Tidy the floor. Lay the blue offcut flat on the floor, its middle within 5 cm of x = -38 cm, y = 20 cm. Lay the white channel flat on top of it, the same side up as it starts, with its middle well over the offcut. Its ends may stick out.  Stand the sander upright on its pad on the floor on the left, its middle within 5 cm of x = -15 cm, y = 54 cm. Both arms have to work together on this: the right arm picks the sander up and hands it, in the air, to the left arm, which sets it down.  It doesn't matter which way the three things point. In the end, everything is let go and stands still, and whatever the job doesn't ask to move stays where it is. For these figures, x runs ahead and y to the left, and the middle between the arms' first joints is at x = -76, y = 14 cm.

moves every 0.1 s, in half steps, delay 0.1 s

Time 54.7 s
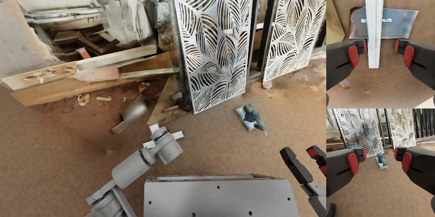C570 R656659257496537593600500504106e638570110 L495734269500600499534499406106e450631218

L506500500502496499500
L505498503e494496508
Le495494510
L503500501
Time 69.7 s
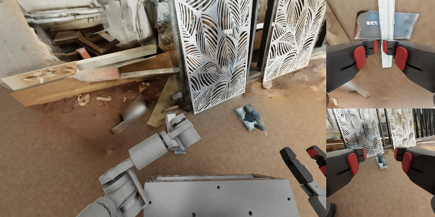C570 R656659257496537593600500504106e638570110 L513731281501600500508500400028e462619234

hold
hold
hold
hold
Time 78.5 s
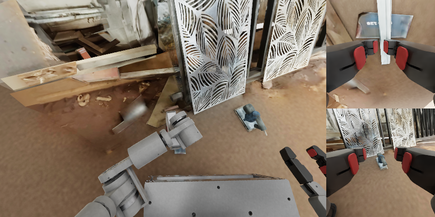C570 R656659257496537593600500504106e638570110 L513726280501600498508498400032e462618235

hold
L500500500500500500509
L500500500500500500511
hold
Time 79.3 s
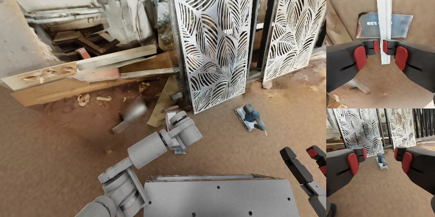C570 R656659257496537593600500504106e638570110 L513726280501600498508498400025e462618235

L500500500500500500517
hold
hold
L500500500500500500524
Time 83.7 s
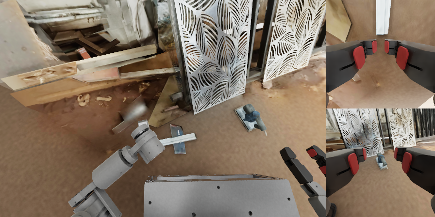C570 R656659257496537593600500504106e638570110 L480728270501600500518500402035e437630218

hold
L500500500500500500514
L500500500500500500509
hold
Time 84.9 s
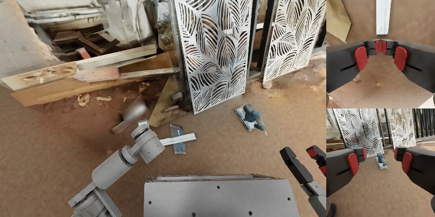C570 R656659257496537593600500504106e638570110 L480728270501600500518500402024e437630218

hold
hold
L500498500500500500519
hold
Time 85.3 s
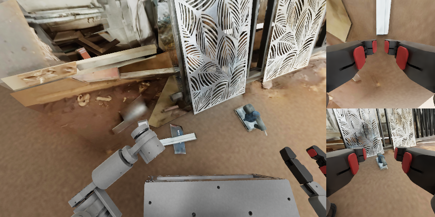C570 R656659257496537593600500504106e638570110 L480728270501600500518500402034e437630218

hold
L500500500500500500518
hold
hold
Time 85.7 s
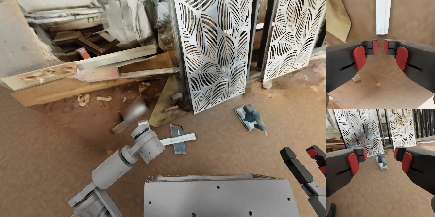C570 R656659257496537593600500504106e638570110 L480728270501600500518500402023e437630218

L500500500500500500513
hold
hold
L498500501500500500513
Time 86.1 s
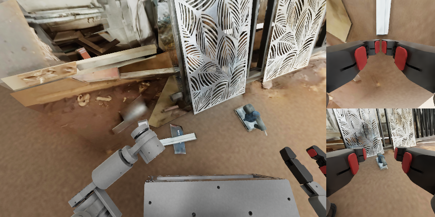C570 R656659257496537593600500504106e638570110 L480728270501600500518500402024e437630218

hold
hold
L500500500500500500514
hold
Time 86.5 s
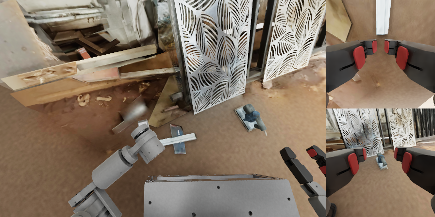C570 R656659257496537593600500504106e638570110 L480728270501600500518500402035e437630218

hold
L500500500500500500513
hold
hold
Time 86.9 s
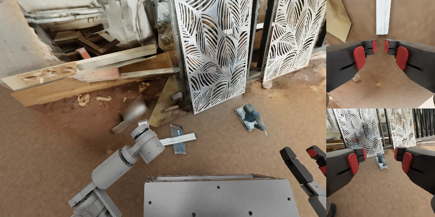C570 R656659257496537593600500504106e638570110 L480728270501600500518500402029e437630218

L500500500500500500508
L500500500500500500509
hold
L500500500500500500509
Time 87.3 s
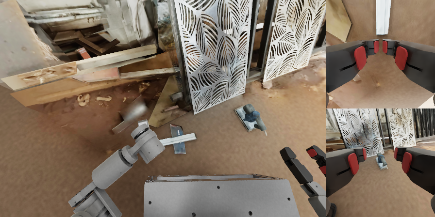C570 R656659257496537593600500504106e638570110 L480728270501600500518500402024e437630218

L500500500500500500511
L499512498500500500479
L501524496500500500491
L501520497500500500510
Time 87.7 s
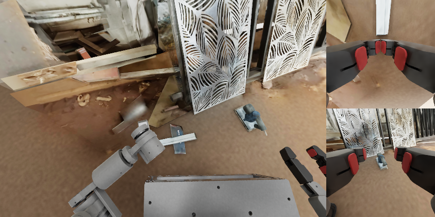C570 R656659257496537593600500504106e638570110 L480729270501600500518500402015e437630218

L502518499
L504522501
L513516502500500500506
L520506504500500500508
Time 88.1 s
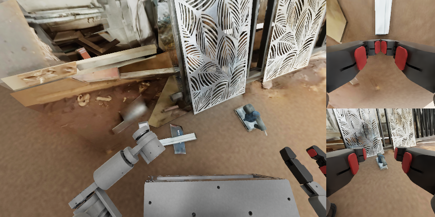C570 R656659257496537593600500504106e638570110 L480734269500600499518499402007e437630217

L525502505500502500510
L525500505500500500510
L525500505500500500510
L525500505
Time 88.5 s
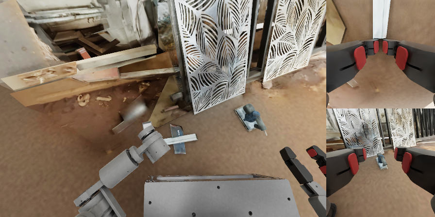C570 R656659257496537593600500504106e638570110 L485735270500600499518499402019e441630218

L514500504
L506498500
L497480499
L491460499
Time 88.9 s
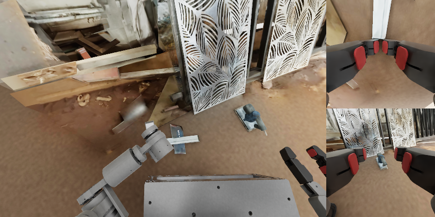C570 R656659257496537593600500504106e638570110 L488734270500600499517499402014e443630219

L491428499500500500540
L491402499500500500540
L496438501500500500540
L498484501500500500540
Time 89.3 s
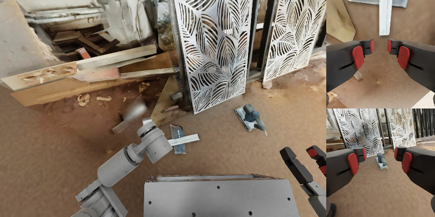C570 R656659257496537593600500504106e638570110 L486719271500600500517500401065e442629222

L499500498500500500534
L499500498500500500516
hold
hold
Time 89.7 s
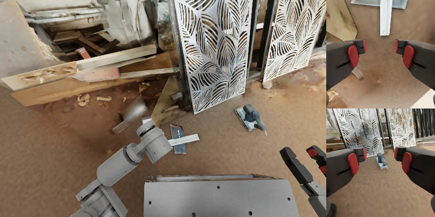C570 R656659257496537593600500504106e638570110 L486718271500600500517500401106e442628222

hold
R500502500e502500499
R497504499499498503500e510500499
R492508496497496503500e522500497
R489514493497494503500e532500496
R487518492495492506500e545502496
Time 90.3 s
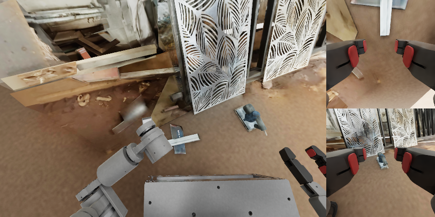C570 R655660257494538592600501506106e641570109 L486718271501600500517500401106e442628222

R486522488494488508500e556502497
R485526486493488511500e563502499
R484530484490486509500e574498502
R486534481488486510500e582496506
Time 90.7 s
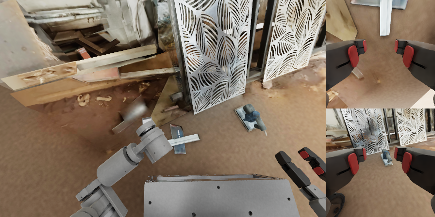C570 R652665254484542589599508514106e653570109 L486718271501600500517500401106e442628222

R486538477487484511500e590494512
R490540476485484511500e596492518
R494542475482482510500e601488527
R497544471480482509500e606486536
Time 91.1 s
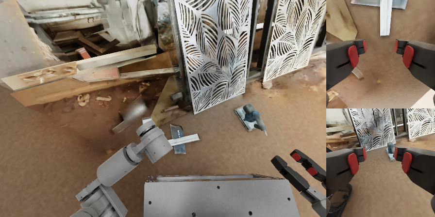C570 R649673250470549582595518524106e672569112 L486718271501600500517500401106e442628222

R504546472479482507500e606482544
R510548472479484507500e607480554
R517546474477484505500e605476568
R524544476474484504500e602472577
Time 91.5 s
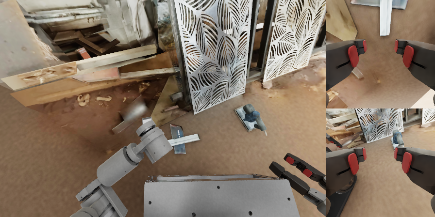C570 R651682244458559569591528531106e694565123 L486718271501600500517500401106e442628222

R529542480475484500500e594470586
R536542487474486498500e589466596
R541540491474486496500e582464608
R548536500475488493500e572460616
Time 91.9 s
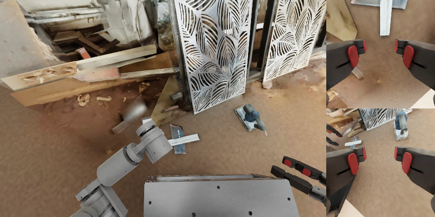C570 R657691240451570552587534535106e713558141 L486718271501600500517500401106e442628222

R550532507476488491500e560458624
R551528515476490489500e547458630
R550524526477490488500e534458634
R549520537479490486500e522458638
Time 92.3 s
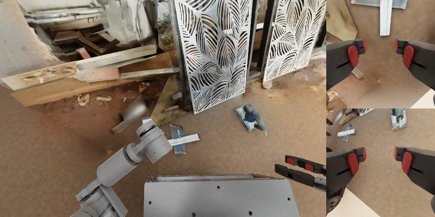C570 R666697242453580537587535535106e724551163 L486718271501600500517500401106e442628222

R546514546482492483500e507458636
R540510554486492481500e494458634
R534506561486494483500e480462630
R527506565486494483500e467464630
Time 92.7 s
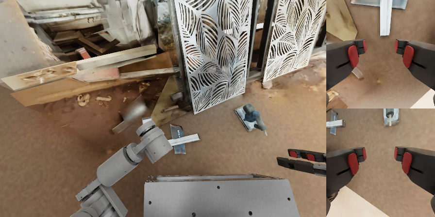C570 R676701252462590521589529535106e726541195 L486718271501600500517500401106e442628222

R522498577492494482500e457462623
R509496577495494483500e448466615
R501494577495494483500e443470604
R492492580497496484500e434474598
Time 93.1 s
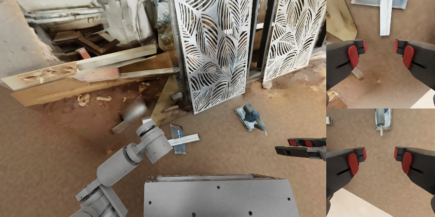C570 R680700268473595514591521537106e717534220 L486718271501600500517500401106e442628222

R485492578500494485500e431476587
R476490577500496487500e428478577
R470490570502496487500e427482569
R464490566503496489500e429484560
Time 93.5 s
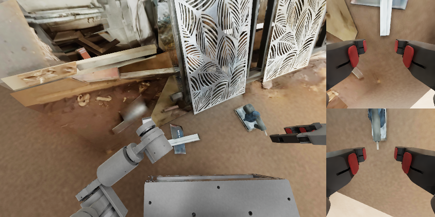C570 R675698284482598513591511539106e702529237 L486718271501600500517500401106e442628222

R465490561503496489500e432488551
R463490556503496491500e436490543
R463492547502496493500e440492536
R464494539503498495500e446494529
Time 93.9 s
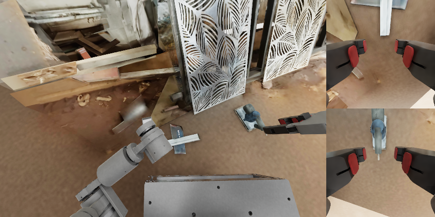C570 R668696296489598515591504542106e689527247 L486718271501600500517500401106e442628222

R470494532503498495500e459494521
R474496525e465496515
R480498517501498497500e476498510
R488498510e485498505
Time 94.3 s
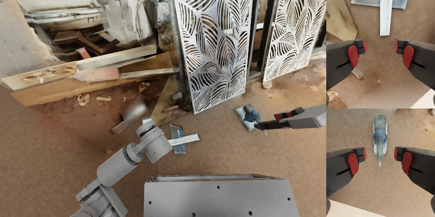C570 R662695302492598516591501542106e681526252 L486718271501600500517500401106e442628222

R497498503e494498502
hold
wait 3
R501512502
R501524502
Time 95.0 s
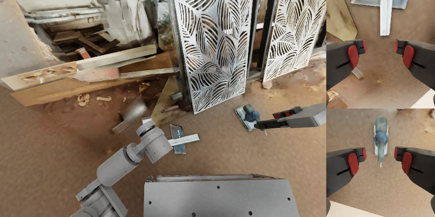C570 R661696303492598516590500543106e679526253 L486718271501600500517500401106e442628222

R501530502
R499528504
R499530503
R501530502
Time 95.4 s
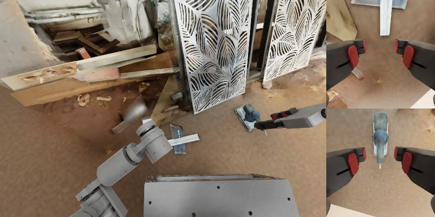C570 R661701303493598516590500543106e679531255 L486718271501600500517500401106e442628222

R501530502
R501520502
R501520502
R499524504
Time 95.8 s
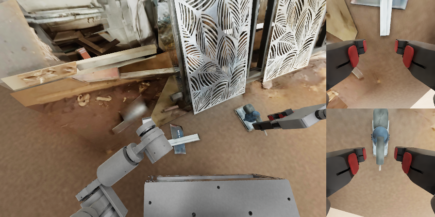C570 R661707304493599516590500543106e679536257 L486718271501600500517500401106e442628222

R497528505
R497530505
R499530503
R499530503
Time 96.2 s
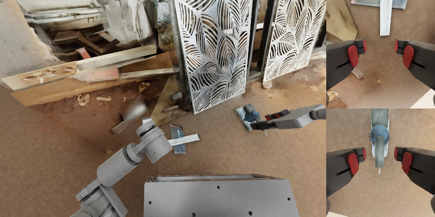C570 R661712305493598516590500543106e679541258 L486718271501600500517500401106e442628222

R499526503
R499514503500502500460
R498504501500502500460
R500500500500500500460
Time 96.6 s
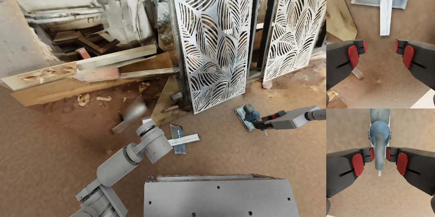C570 R661716305493599516591500542059e679545259 L486718271501600500517500401106e442628222

R500500500500500500460
R500500500500500500476
R501500502500500500495
R500500500
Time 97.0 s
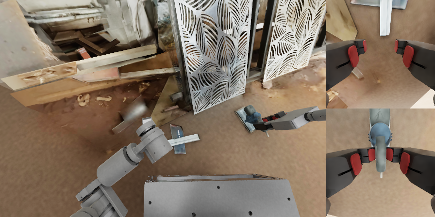C570 R661717304493599515591500542022e679545259 L486718271501600500517500401106e442628222

R500500500
R501502504
R498502501500500500514
hold
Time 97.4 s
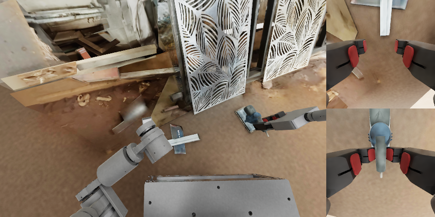C570 R661717304493599515591500542019e679545259 L486718271501600500517500401106e442628222

hold
R501498502500500500488
R501500502500500500495
hold
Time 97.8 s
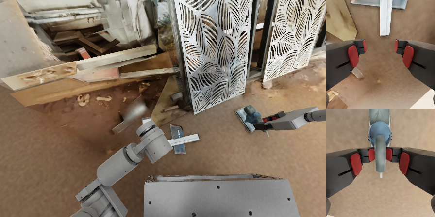C570 R662718304493599515591500542022e679545259 L486718271501600500517500401106e442628222

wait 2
R500496500500500500490
R500492500500500500490
R500482500500500500490
R500474500
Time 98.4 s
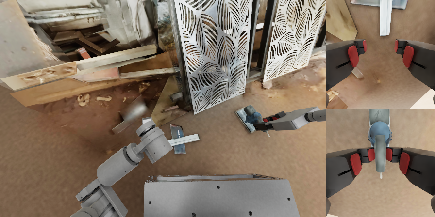C570 R661716303493599514591500542020e679544259 L486718271501600500517500401106e442628222

R501454504
R501438502500500500492
R499422504502500499493
R499414504503500501493
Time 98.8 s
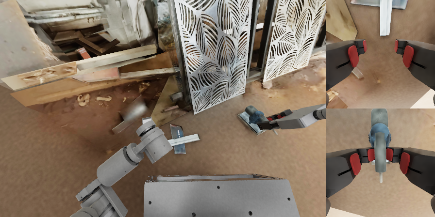C570 R662706303493599514591500542018e679536257 L486718271501600500517500401106e442628222

R499448504
R501484504
hold
hold
